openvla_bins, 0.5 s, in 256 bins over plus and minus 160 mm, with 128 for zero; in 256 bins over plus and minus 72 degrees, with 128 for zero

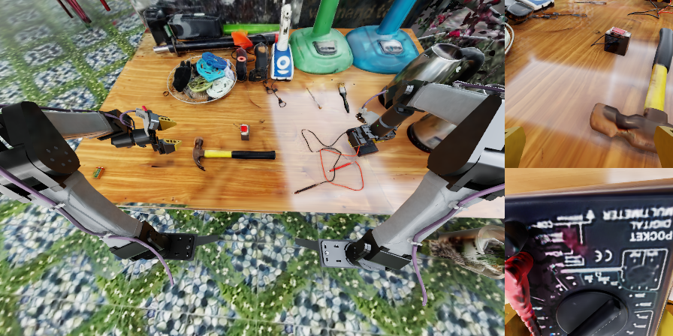R 451 -104 620, 3 38 93, 98 -19 5, 76. L -297 -137 590, 88 -23 42, 39 84 -38, 89. Camera 572, -2 -39 -92

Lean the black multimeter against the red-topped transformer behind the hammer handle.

96 105 141 126 101 66 165 128 128 128 128 128 128 246
